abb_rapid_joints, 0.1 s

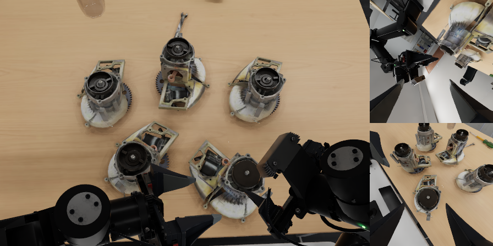R joints 49 36 40 -48 1 -2, 148 -145 174, 45 53 -72, 76 -65 -1, 78. L joints -70 54 26 17 6 147, 107 -28 214, 23 -95 -22, 76 31 -57, 87. Camera 10 6 709, 42 -3 -91, -4 -100 1
T_ROB_R: MoveAbsJ [49.2,35.6,39.6,-47.8,0.6,-2.3], vmax, fine, tool0;
T_ROB_R: g_MoveTo 77.7;
T_ROB_L: MoveAbsJ [-69.8,54.3,25.6,17.1,5.8,147.2], vmax, fine, tool0;
T_ROB_L: g_MoveTo 86.7;

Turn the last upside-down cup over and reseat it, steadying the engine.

T_ROB_R: MoveAbsJ [47.4,38.1,36.3,-42.1,-0.4,-3.5], vmax, fine, tool0;
T_ROB_R: g_MoveTo 78.4;
T_ROB_L: MoveAbsJ [-70.0,54.2,26.0,17.7,7.0,147.5], vmax, fine, tool0;
T_ROB_L: g_MoveTo 87.5;
